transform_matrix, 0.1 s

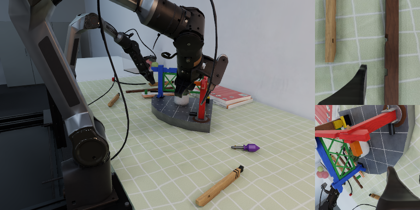R 302 -188 182, 43 59 -69, -64 -34 -69, 29. L 446 382 61, 50 -6 -86, -14 -99 -1, 77. Camera -46 -676 337, 42 84 -34, 89 -45 0
right matrix: 0.639 -0.641 0.426 0.302 -0.733 -0.338 0.591 -0.188 -0.234 -0.690 -0.685 0.182; gripper: 0.029
left matrix: 0.855 -0.142 0.498 0.446 -0.127 -0.990 -0.064 0.382 0.502 -0.009 -0.865 0.061; gripper: 0.077

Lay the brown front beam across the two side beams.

right matrix: 0.639 -0.640 0.427 0.302 -0.733 -0.338 0.590 -0.188 -0.233 -0.690 -0.685 0.182; gripper: 0.030
left matrix: 0.855 -0.142 0.498 0.447 -0.126 -0.990 -0.065 0.381 0.502 -0.007 -0.865 0.060; gripper: 0.038
